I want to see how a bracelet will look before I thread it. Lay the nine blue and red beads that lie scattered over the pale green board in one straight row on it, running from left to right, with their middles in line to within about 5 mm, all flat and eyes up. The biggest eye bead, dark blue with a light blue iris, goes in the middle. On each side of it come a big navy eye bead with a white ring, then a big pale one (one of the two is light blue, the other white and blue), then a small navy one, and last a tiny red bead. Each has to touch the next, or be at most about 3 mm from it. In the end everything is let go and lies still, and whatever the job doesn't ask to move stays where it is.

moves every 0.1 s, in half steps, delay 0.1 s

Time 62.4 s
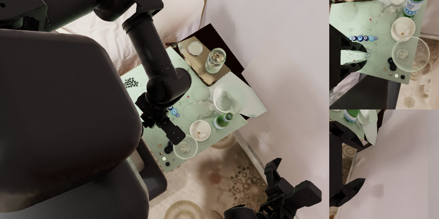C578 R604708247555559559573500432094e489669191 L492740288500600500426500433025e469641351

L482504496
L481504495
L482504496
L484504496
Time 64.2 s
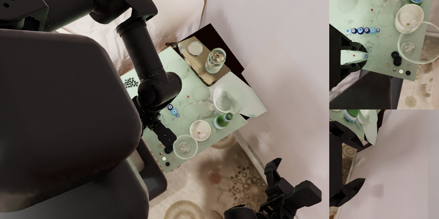C578 R604708247555559559573500432094e489669191 L486745287500600500426500433025e466644350

hold
hold
hold
hold
L502500500500500502482
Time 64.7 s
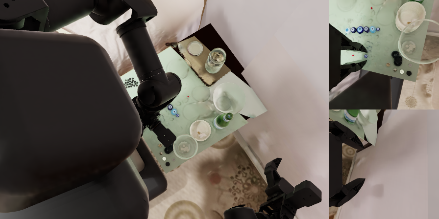C578 R604708247555559559573500432094e489669191 L486746287500600500426500433025e466645350

L500500500500500502482
L501500502500500500487
hold
L502500500500500500495
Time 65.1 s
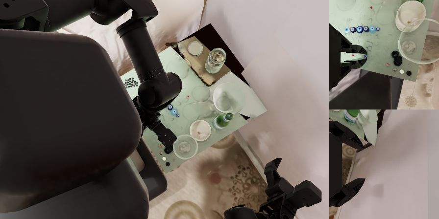C578 R604708247555559559573500432094e489669191 L486746287500600500426500433012e466645350

L502498500500500500495
L500484500
L500470500
L504472528
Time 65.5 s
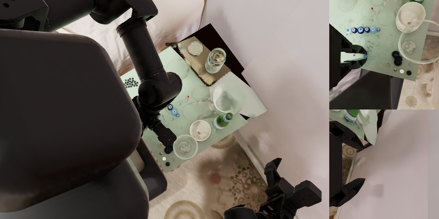C578 R604708247555559559573500432094e489669191 L486744287499600500426499433012e466644351

L507480557
L508488574
L506492571
L505496569
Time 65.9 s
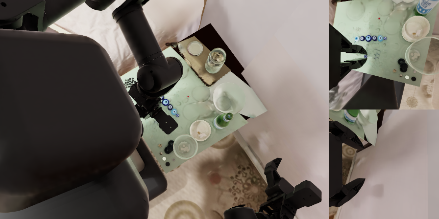C578 R604708247555559559573500432094e489669191 L487741298500600499426499433012e463638358

L502498570
L504498571
L503500566
L501498539
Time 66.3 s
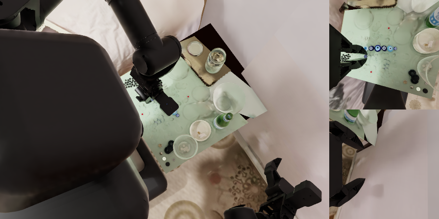C578 R604708247555559559573500432094e489669191 L488741313500600500426499433012e458632365

L499502531
L501506531
L502506537
L501506529
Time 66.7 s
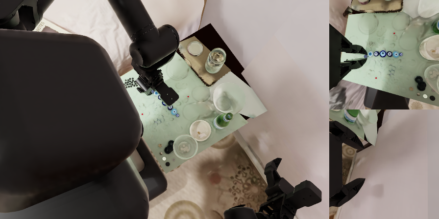C578 R604708247555559559573500432094e489669191 L488741320500600499426499433012e455628368

L500504518
L499508506
L500514500
L498518500
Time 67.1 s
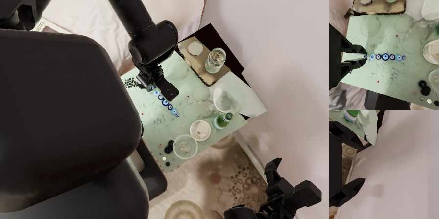C578 R604708247555559559573500432094e489669191 L488743323500600500426500433012e454627369

L499518498
L499512498
L501508494
L504506493
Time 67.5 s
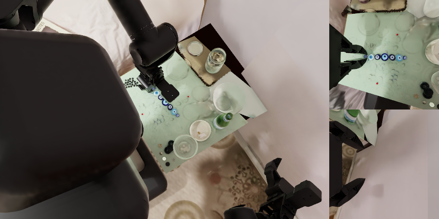C578 R604708247555559559573500432094e489669191 L488745323500600500426500433012e455629368

L504504493
L503502497
hold
hold
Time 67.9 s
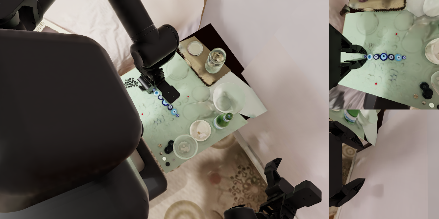C578 R604708247555559559573500432094e489669191 L489746322500600500426500433012e456629368

hold
L500500498500500500514
L500500498500500500508
L500500500500500500505
hold
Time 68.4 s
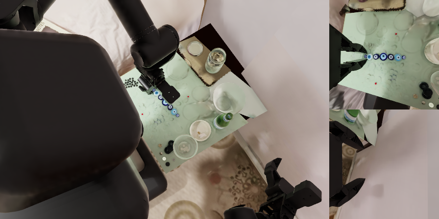C578 R604708247555559559573500432094e489669191 L489746322500600500426500433019e456629368

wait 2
L500486500
L500472500
L497472479
L490478457
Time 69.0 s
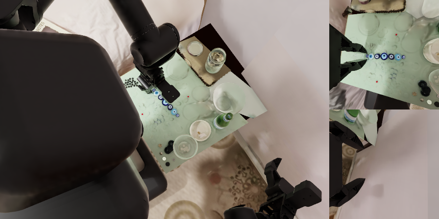C578 R604708247555559559573500432094e489669191 L489743321499600500426500433019e456629368

L480486434
L478492427
L482496443
L483500449
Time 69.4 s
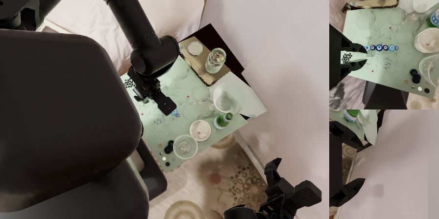C578 R604708247555559559573500432094e489669191 L485740310500600500426500433019e457633365

L487500452
L486502456
L489502467
L494500480
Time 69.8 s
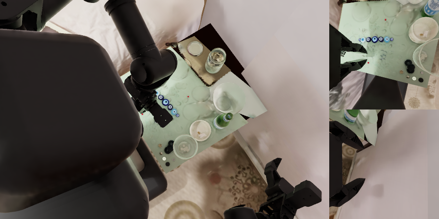C578 R604708247555559559573500432094e489669191 L483740301500600500426500433019e459637361

L494502482
L495504485
L494504482
L495504485
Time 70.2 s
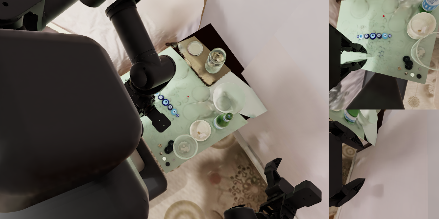C578 R604708247555559559573500432094e489669191 L481741298500600500426500433019e459640359

L495504485
L495504485
L495504485
L496502491
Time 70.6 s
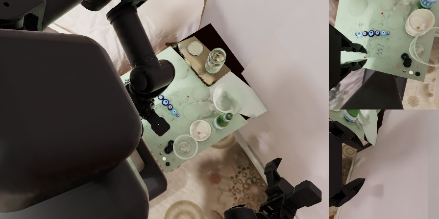C578 R604708247555559559573500432094e489669191 L481741295500600500426500433019e460641358

L497502497
hold
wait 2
L500508500
L500514500
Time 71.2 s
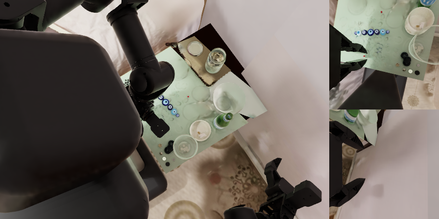C578 R604708247555559559573500432094e489669191 L480742294500600500426500433019e460642357

L498514500
L499512498
L499512498
L499514498
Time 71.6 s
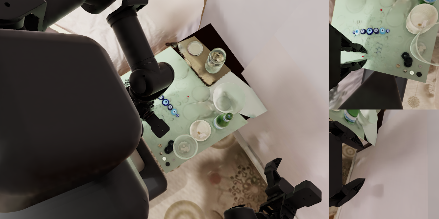C578 R604708247555559559573500432094e489669191 L481744294500600500426500433019e460643356

L498510500
hold
hold
hold
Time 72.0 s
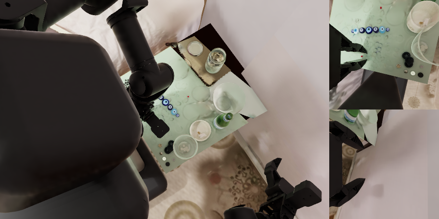C578 R604708247555559559573500432094e489669191 L480746294500600500426500433019e460643356

hold
L500500498500500500480
L500500500500500500480
L500500500500500500487
L500498500500500500495
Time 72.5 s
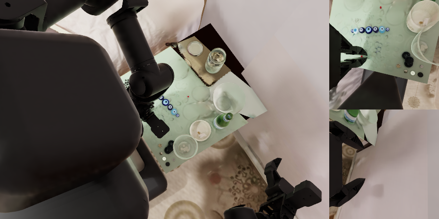C578 R604708247555559559573500432094e489669191 L480746294500600500426500433005e460643356

L500498500500500500495
L500500500500500500495
L500484500
L500470500
L533472497
L563480494
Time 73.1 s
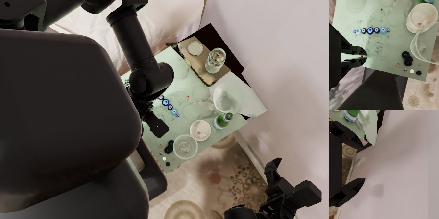C578 R604708247555559559573500432094e489669191 L480743294499600500426499433005e461642356

L552488496
L550494497
L559498495
L579494494
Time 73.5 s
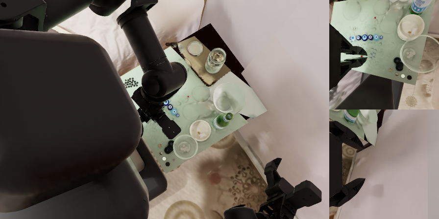C578 R604708247555559559573500432094e489669191 L491741292499600499426499433005e467640353

L551496500
L549500499
L561502496
L575498495
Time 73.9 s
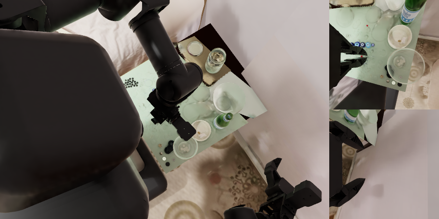C578 R604708247555559559573500432094e489669191 L502741291499600499426499433005e474639349

L551498500
L541502501
L539506499
L539506499
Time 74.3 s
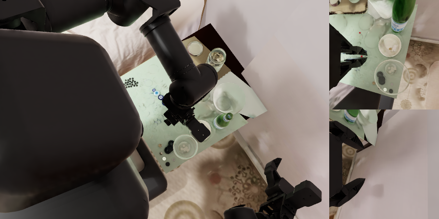C578 R604708247555559559573500432094e489669191 L513741290499600499426499433005e480636344

L531506499
L518504500
L508508502
L501514502
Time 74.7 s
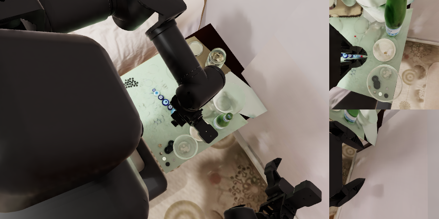C578 R604708247555559559573500432094e489669191 L518742290500600500426500433005e483636341

L500516502
L498516500
L498512500
L493508503
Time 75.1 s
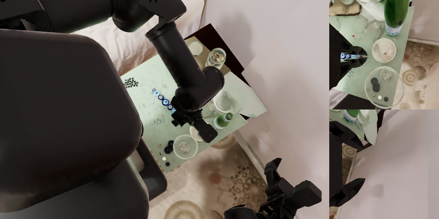C578 R604708247555559559573500432094e489669191 L518745290500600500426500433005e483636340

L492506506
L495504505
L496500499
hold
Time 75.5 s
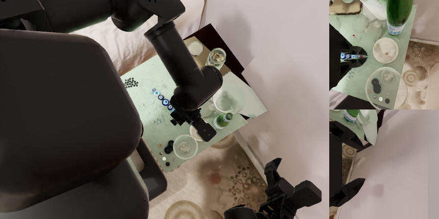C578 R604708247555559559573500432094e489669191 L517746291500600500426500433005e482637340

hold
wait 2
L500500500500500500514
L500500500500500500514
L500500500500500500511
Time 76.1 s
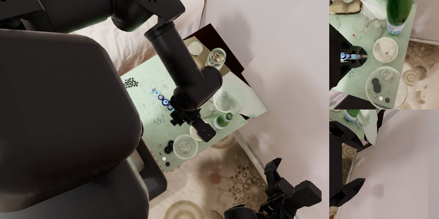C578 R604708247555559559573500432094e489669191 L517746291500600500426500433010e482637340

L500500500500500500505
hold
hold
hold
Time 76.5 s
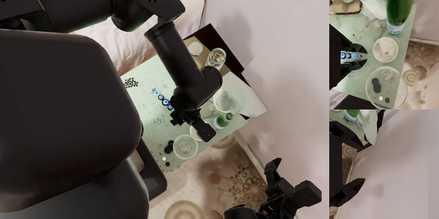C578 R604708247555559559573500432094e489669191 L517746291500600500426500433017e482636341

hold
L500486500
L500472500
L496472528
L489478557
L488488553
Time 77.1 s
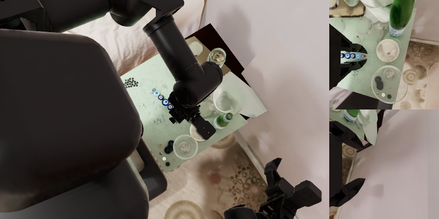C578 R604708247555559559573500432094e489669191 L516741294499600500426499433017e481635344

L503492548
L512496554
L516498563
L510498545
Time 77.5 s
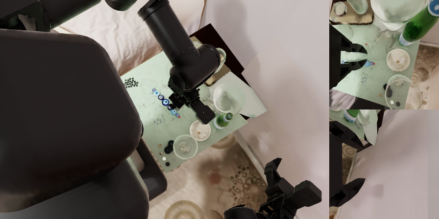C578 R604708247555559559573500432094e489669191 L516740305500600500426499433017e478630351

L515502532
L519504523
L520504521
L516504518
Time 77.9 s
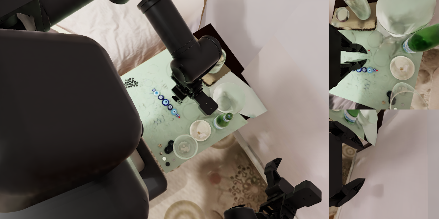C578 R604708247555559559573500432094e489669191 L519741311499600499426499433017e478628354

L513504515e496504501
L511502513e496506501
L510504510
L511504513
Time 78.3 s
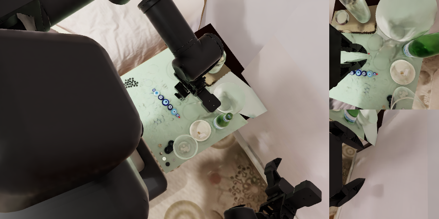C578 R604708247555559559573500432094e489669191 L521741314500600500426499433017e478628353

L509502512
L507500506
L503500503
hold
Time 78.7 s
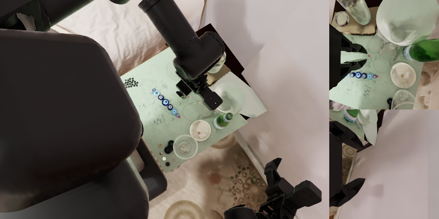C578 R604708247555559559573500432094e489669191 L522742316500600500426500433017e478628353

hold
L501508502
L504514501
L500516500
L498514500
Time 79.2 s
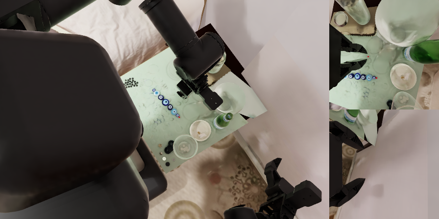C578 R604708247555559559573500432094e489669191 L523743316500600500426500433017e478628353

L498514500
L498516500
L498510500
L498504500
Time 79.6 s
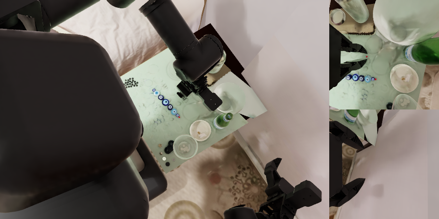C578 R604708247555559559573500432094e489669191 L523746316500600500426500433017e479629352

hold
hold
hold
L498500500500500500482
L498500500500500500482
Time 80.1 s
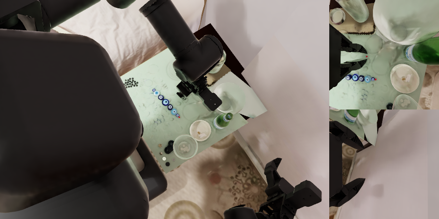C578 R604708247555559559573500432094e489669191 L523746316500600500426500433014e479629352

L500500500500500500488
L500500500500500500495
L500500500500500500495
L500500500500500500495
L500486500
L500470500
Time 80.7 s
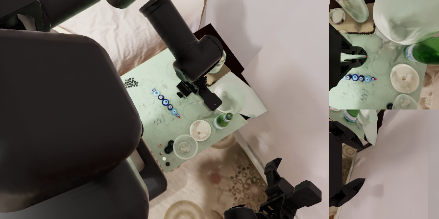C578 R604708247555559559573500432094e489669191 L522746316499600500426500433005e478629352

L480470506
L460478513
L437490516
L435492516
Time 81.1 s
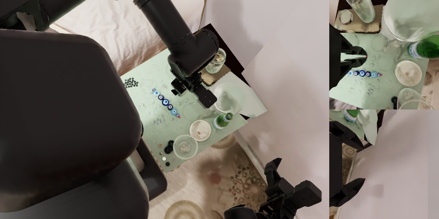C578 R604708247555559559573500432094e489669191 L516741318500600500426500433005e474627357

L446496510
L444498512e452508528
L435498514e444508530
L442500511
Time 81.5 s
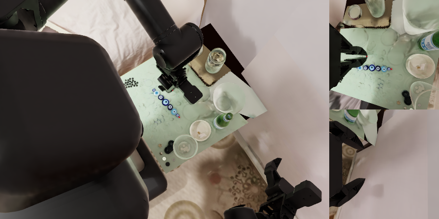C578 R604708247555559559573500432094e489669191 L505740321500600500426500433005e465628364

L446500510
L441502515
L443504514
L455504508
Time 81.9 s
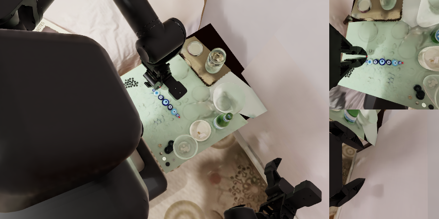C578 R604708247555559559573500432094e489669191 L493741324500600500426500433005e456627369

L461506507
L465508508
L476504505
L492510500
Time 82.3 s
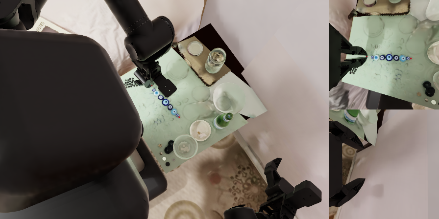C578 R604708247555559559573500432094e489669191 L486742326500600500426500433005e450627371

L500516498
L500518498
L498516500
L500510500
